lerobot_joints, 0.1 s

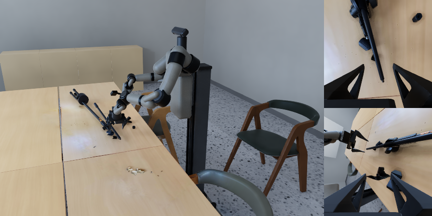R joints 41 59 46 -120 56 60 -63, 349 -315 129, 35 78 -53, 33 -63 -71, 62. L joints -33 19 -65 -98 -15 51 -53, 440 -74 81, -1 -32 -95, -100 9 -2, 73. Torso joints 690. Base. Camera 705 1615 832, -30 -89 -34, -95 32 0
{"right_j1.pos": 41.3, "right_j2.pos": 59.1, "right_j3.pos": 45.8, "right_j4.pos": -120.5, "right_j5.pos": 56.0, "right_j6.pos": 59.5, "right_j7.pos": -62.6, "right_grip.pos": 68, "left_j1.pos": -33.1, "left_j2.pos": 18.7, "left_j3.pos": -64.7, "left_j4.pos": -97.9, "left_j5.pos": -15.2, "left_j6.pos": 51.1, "left_j7.pos": -53.0, "left_grip.pos": 81, "t1.pos": 689.8, "forward.pos": 0.0, "left.pos": 0.0, "turn_left.pos": 0.0}

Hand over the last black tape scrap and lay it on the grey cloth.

{"right_j1.pos": 42.7, "right_j2.pos": 60.1, "right_j3.pos": 48.4, "right_j4.pos": -119.9, "right_j5.pos": 52.9, "right_j6.pos": 57.2, "right_j7.pos": -61.6, "right_grip.pos": 65, "left_j1.pos": -35.4, "left_j2.pos": 13.6, "left_j3.pos": -66.5, "left_j4.pos": -92.1, "left_j5.pos": -17.0, "left_j6.pos": 53.1, "left_j7.pos": -55.3, "left_grip.pos": 82, "t1.pos": 689.8, "forward.pos": 0.0, "left.pos": -0.1, "turn_left.pos": 0.0}
